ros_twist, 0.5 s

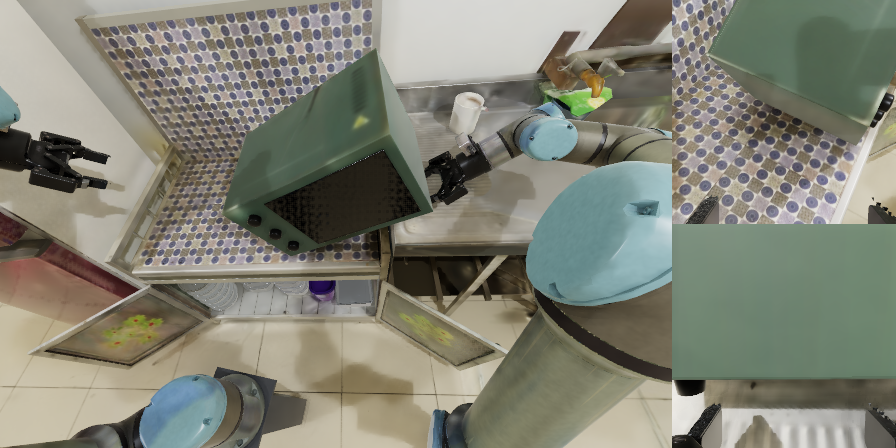R 586 -81 178, -21 77 -60, 97 22 -5, 88. L 377 603 385, 40 -51 -76, -78 -63 1, 88. Camera 71 1 752, 54 19 -82, 19 -98 -9

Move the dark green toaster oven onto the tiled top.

right_twist: {linear: {x: -0.001, y: 0.003, z: -0.001}, angular: {x: 0.00, y: 0.00, z: 0.00}}
right_gripper: {position: 0.088}
left_twist: {linear: {x: -0.014, y: 0.009, z: 0.008}, angular: {x: 0.03, y: 0.02, z: 0.03}}
left_gripper: {position: 0.088}
